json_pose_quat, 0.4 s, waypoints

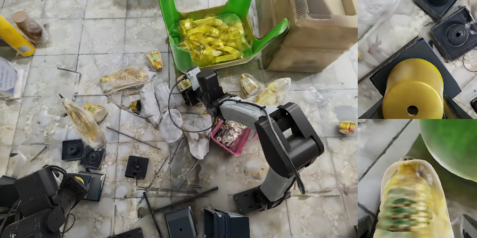R 482 -155 29, 69 21 -69, 29 -96 0, 81. L 214 317 138, 31 19 -93, 50 -87 -1, 48. Camera 148 1 765, 28 -9 -96, -30 -95 0
{"right": {"position": [0.482, -0.155, 0.029], "rotation": [0.056, -0.909, -0.136, -0.389], "gripper": 0.081}, "left": {"position": [0.214, 0.317, 0.138], "rotation": [0.052, -0.950, -0.253, -0.174], "gripper": 0.048}}

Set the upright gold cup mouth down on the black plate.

{"right": {"position": [0.481, -0.156, 0.024], "rotation": [0.054, -0.916, -0.137, -0.373], "gripper": 0.082}, "left": {"position": [0.214, 0.316, 0.134], "rotation": [0.051, -0.950, -0.254, -0.174], "gripper": 0.004}}
